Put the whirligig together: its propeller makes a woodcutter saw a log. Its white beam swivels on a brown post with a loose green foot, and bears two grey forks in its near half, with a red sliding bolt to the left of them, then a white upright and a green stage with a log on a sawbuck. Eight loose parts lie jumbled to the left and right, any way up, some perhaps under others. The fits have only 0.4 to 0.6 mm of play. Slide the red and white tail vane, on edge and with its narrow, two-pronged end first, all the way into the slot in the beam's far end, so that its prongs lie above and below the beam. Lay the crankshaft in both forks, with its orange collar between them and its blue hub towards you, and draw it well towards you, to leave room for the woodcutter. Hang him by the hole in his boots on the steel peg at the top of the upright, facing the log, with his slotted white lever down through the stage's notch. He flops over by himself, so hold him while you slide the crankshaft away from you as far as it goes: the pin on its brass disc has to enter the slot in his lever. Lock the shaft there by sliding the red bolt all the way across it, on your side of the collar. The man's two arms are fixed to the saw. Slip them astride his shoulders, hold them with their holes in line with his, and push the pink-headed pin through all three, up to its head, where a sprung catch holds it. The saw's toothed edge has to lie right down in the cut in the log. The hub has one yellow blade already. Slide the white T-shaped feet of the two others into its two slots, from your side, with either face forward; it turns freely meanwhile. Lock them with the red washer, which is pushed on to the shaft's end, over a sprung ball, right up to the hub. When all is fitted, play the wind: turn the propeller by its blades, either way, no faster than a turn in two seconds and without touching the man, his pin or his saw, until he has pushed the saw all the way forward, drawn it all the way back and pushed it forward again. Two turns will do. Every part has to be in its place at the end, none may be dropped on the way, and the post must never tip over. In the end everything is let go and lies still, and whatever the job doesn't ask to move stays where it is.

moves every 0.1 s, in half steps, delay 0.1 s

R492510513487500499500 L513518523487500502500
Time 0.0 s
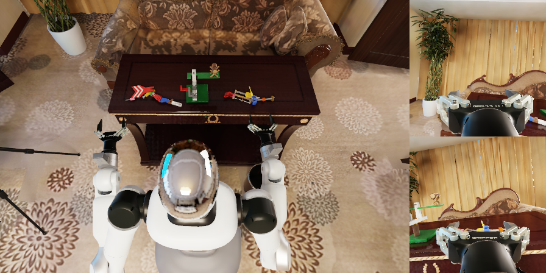C561 R573738419491497600599512509103e574768258 L395723402491492599599490508103e411757243

R483520524473502497500 L527534542472502502500
R479504522481500496500 L533520541478504503500
R476500521481500496500 L533520541478504503500
R479516526471502496500e549498571 L535534547470504502500e414494586
R480500521481500496500e557488555 L527518535480504502500e415478561
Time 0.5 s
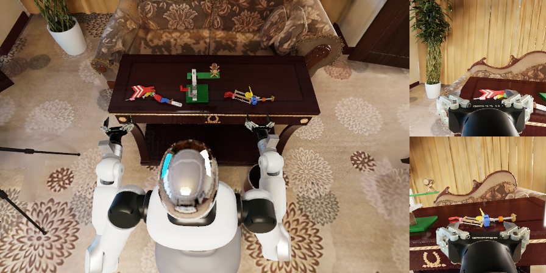C561 R570744424493519598599511505103e579768268 L400731411492514599599493509103e400759255

R480502521479498495500 L524524535476506504500
R475518524468500495500 L528540544465504502500
R476514529464500491500e671374615 L532534553463504503500e343384625
R479518529463500489500 L531538552461506507500
R480518531464500491500 L525540551461506507500
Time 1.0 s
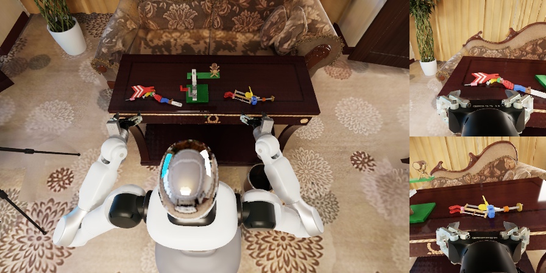C561 R565748429495545589600510501103e607751289 L409739422496541591600496506103e373743280

R481514532465500492500e556392627 L523538552462506504500e435382627
R484514533465502492500e538392622 L521540551462506504500e454380624
R488512535466502489500 L515540553462504504500
R485512535467500491500 L516542552465504505500
R487510533472502495500 L512536550469504504500
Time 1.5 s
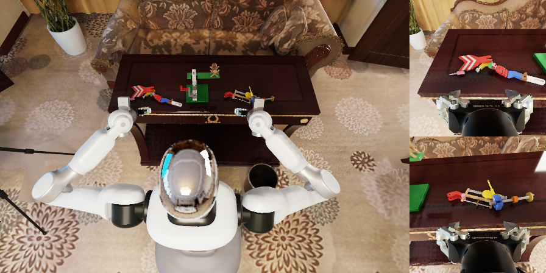C561 R559754436499572570600504498103e618727318 L418749434501569572600499500103e360717312

R492508527479502495500 L506530540475502503500e508410575
R492508520483500497500e492440552 L503524532482502502500
R494508516486500497500e494448541 L507522524485502503500
R496506515491502497500 L509518520487502502500
R495506511491502497500 L508512519490502500500
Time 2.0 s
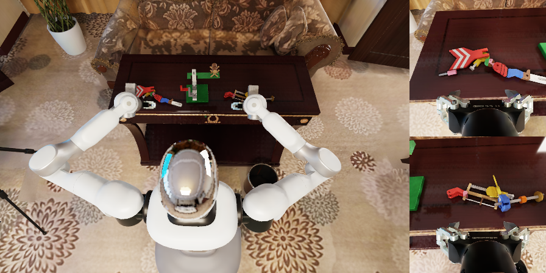C561 R556757441501583556600501496103e617712333 L421756442502581558600500497103e362699329

R496506508492500498500e494466523 L503512515493500500500
R497502509494500499500e498460518 L504512512494500502500
R500502507494500499500 L507510510493502500500e513464523
R497504507493500497500 L505508511493502500500e513458523
R495504506493500497500 L501506512494500502500
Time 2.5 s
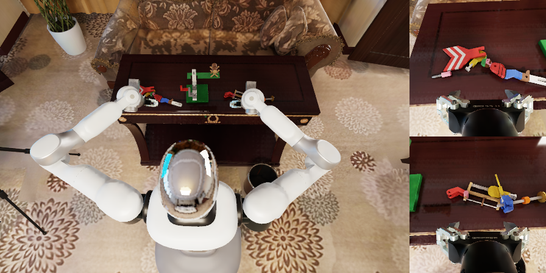C561 R555758443502586551600500496103e615706338 L423758446503585552600500495103e365691335

R495502503e498470511 L502506506
Re502474503 L501502504
R506500501
hold
hold
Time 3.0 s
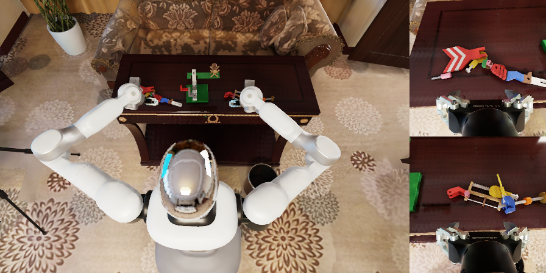C561 R555758443503587549600499496103e614702340 L423759447502586551600500496103e366687337

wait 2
L484486509507514493463
L468470520514526485463
L437470524519524485470
L444486521520526484488
L450496520520526484500
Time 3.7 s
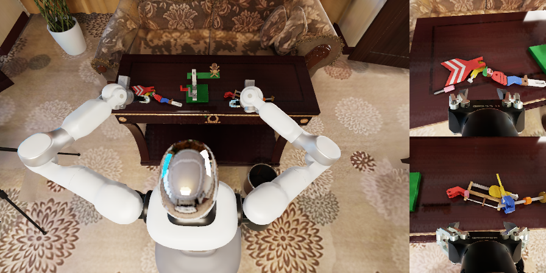C561 R555758443503587549600499496103e614702340 L419753451521579558597492476069e362681329

L450500522520524484500e486504466
L448504523523524484500e492502478
L444508524524524486500
L445516523523522487500
L449520521521518488500
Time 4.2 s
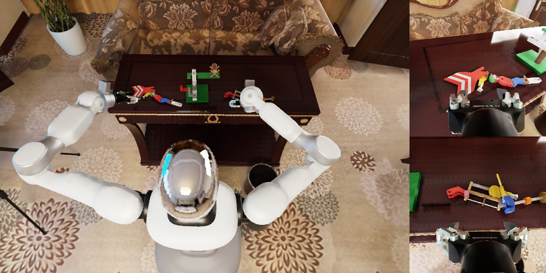C561 R555758443503587549600499496103e614702340 L410752457548560564585486450068e359684322

L461516517514512493500
L467518513509508496500
L479514512509506496500
L480518509509504496500
L483514507508506497500
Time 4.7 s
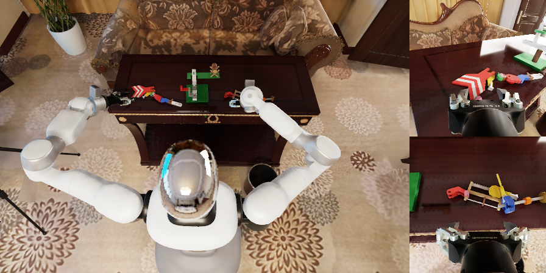C561 R555758443503587549600499496103e614702340 L403756460558549565579487440068e360687326

L486514507506506498500
L486510507505504497500
L487512506505504497500
L487508506506504498500
L492504506
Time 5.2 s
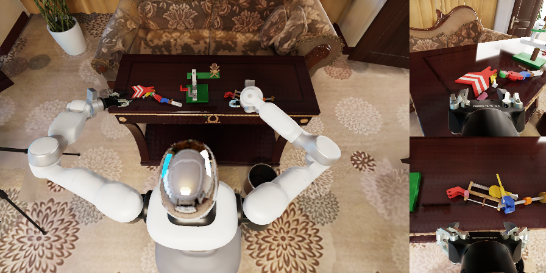C561 R555758443503587549600499496103e614702340 L400759461563543564575488435068e362689330

L495500503
hold
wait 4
L517508515
L534516528
L538518530
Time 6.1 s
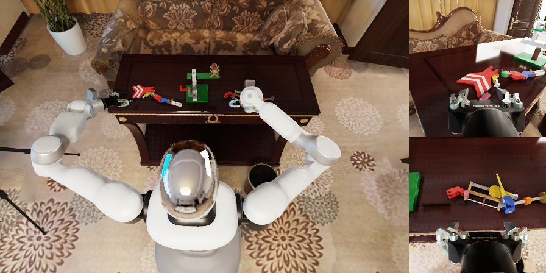C561 R555758443503587549600499496103e614702340 L401760463563543565575489434068e363690332

L524516525
L510512518
L506508513
L500502507
hold
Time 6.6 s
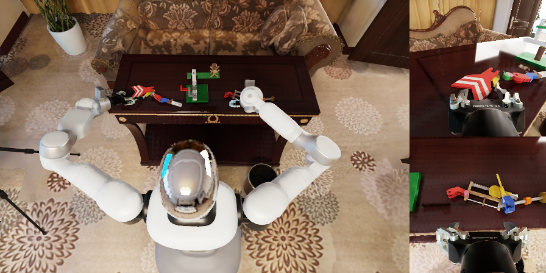C561 R555758443503587549600499496103e614702340 L407763468564543564574488434068e366692338

L498502501502498499460
L498502501500498500460
L499502498499500498460
L499500498500500500460
L497502499500500500460
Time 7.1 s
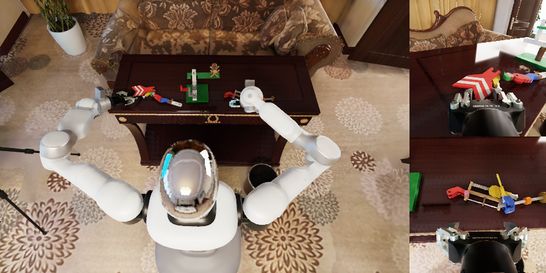C561 R555758443503587549600499496103e614702340 L407763468563542565575488435048e366692338

L500502500500500500460
L500492500
L500484500
L500466500
L500456500
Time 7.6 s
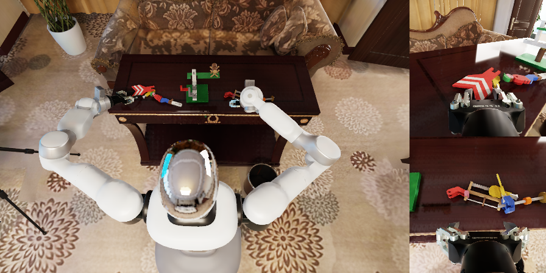C561 R555758443503587549600499496103e614702340 L407761468563542565575488435048e366691337

L501446502
L503442501
L503460501e493500486
L503484501e494508492
hold
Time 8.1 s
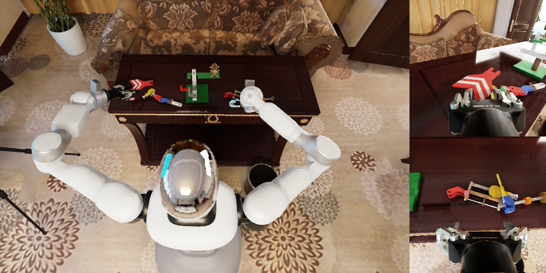C561 R555758443503587549600499496103e614702340 L407751468563542565575489435048e364688334

hold
hold
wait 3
R469466504505488507460 L523464494502506492490
R438434509509474513460 L548428489501512484490
R427414511512468514460e512386492 L563406489504516481490
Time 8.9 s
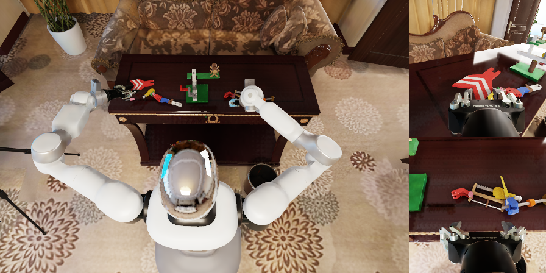C561 R550755444496586551600503502085e614699340 L410747467567540563572486433048e364689334

R436418510512468511477e506386488 L565406489505518479490
R444426510515470511489 L564412487504518481490
R448430509515470511500 L564410490505518482490e505506511
R447438505516470513500e505454482 L559408491506518481490e506510513
R450438508516472513500 L561410490505518479490
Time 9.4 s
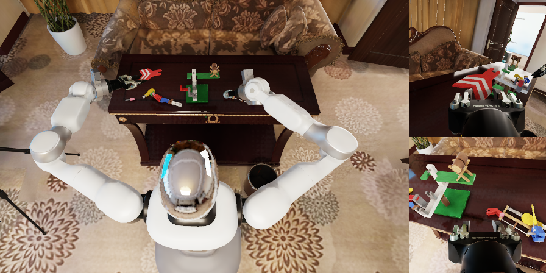C561 R533735447470577556594514531053e616678337 L425724464581525552558477422048e365688335

R451444507517472515500 L561412490504518481490
R450442508519472516500 L561410490504518481490
R452444508519474516500e502484492 L561408490505518479490
R452446508519474516500e498478497 L558410489506518481490
R457446508520476515500 L560410488505518482490e520508530
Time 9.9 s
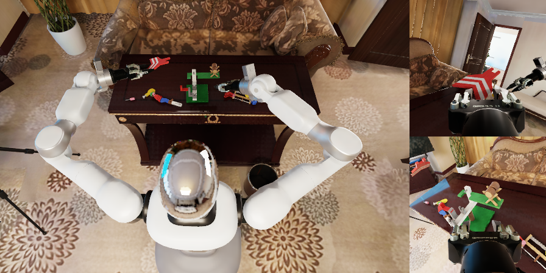C561 R519720449445561557580519557053e617676334 L441702460592508539539471413048e368687341

R454448507520476515500 L561408490505518482490e523510530
R451450507522476514500 L561410490505516482490
R450448508523478516500 L560412488505516482490
R450448508523478516500e488500518 L536446492503510491490
R450448508523478516500e484502523 L512480499
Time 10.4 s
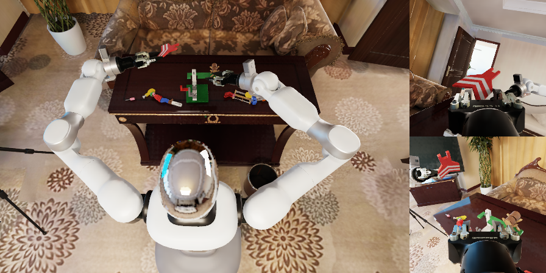C561 R507705450425540553563515576053e616676336 L456681457597493525522470407048e374688347

R470472506513488508500 L497498502
R470472506513488508500
R457454505521484512500
R466466507517488510500
R467468505516490509500
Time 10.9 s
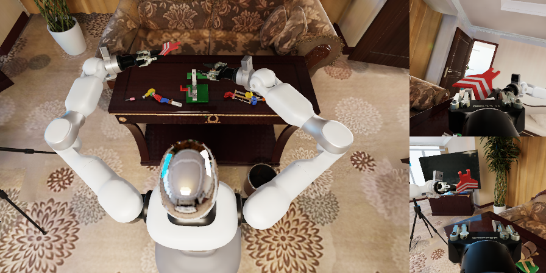C561 R496693451414522547549507587053e612677342 L456679457597492524521470407048e374687348

R458454507520486511500
R459460504517488510500
R462462509517490510500e478520528
R457456508520490511500e475522531
R454454507518490512500
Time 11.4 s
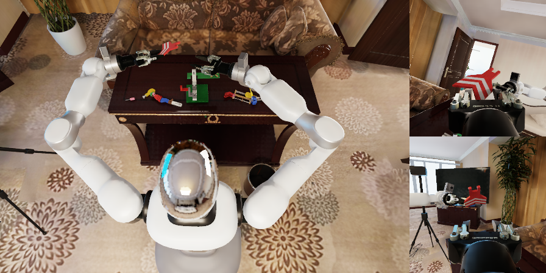C561 R488684453409508541541497591053e608679347 L456679457597492524521470407048e374687348

R462462504515492507500
R473472506511494505500 Le501510502
R476474504509496506500 Le501510502
R481480504508498504500
R484486501507498503500
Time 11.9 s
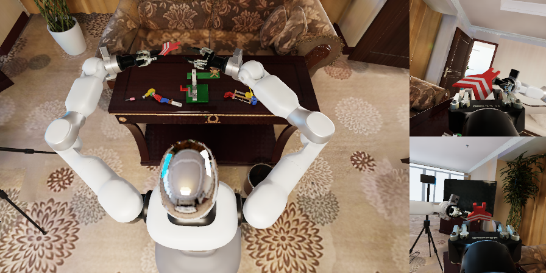C561 R480675454407498536536488593053e602680353 L456679457597492524521470407048e374688348

R487486502505498504500
R487490502504498502500
R487492502504498502500
R488488501504496502500
R488490501
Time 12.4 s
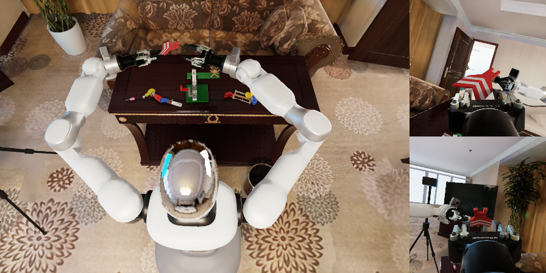C561 R477672454406495534534485593053e600681354 L456679457597492524521470407048e374688348

R492494503
R494498499e499512503
Re501512502
hold
hold
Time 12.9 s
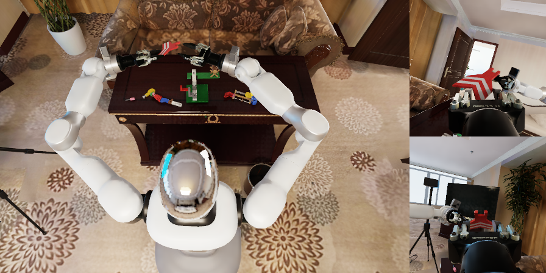C561 R476671454406494533534484593053e599682356 L456679457597492524521470407048e374688348

hold
R485502506501500502500
R472500509
R470500509
R478498508
R484498509
